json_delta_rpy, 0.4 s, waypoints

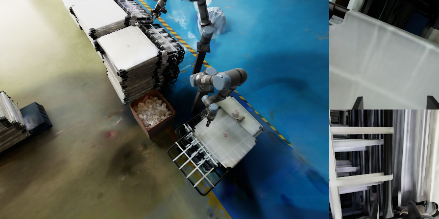R 619 -364 881, 52 24 -82, 63 54 56, 39. L -53 649 462, -12 6 -99, -41 -91 0, 77. Camera 388 1268 1934, 2 -45 -89, -100 -7 2

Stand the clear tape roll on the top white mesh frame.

{"right": {"position": {"x": -0.1, "y": -0.1, "z": -0.2}, "rotation": {"roll": 0.0, "pitch": 0.1, "yaw": 0.0}}, "left": {"position": {"x": 202.5, "y": -25.7, "z": -5.8}, "rotation": {"roll": 0.0, "pitch": 0.1, "yaw": -38.3}}}
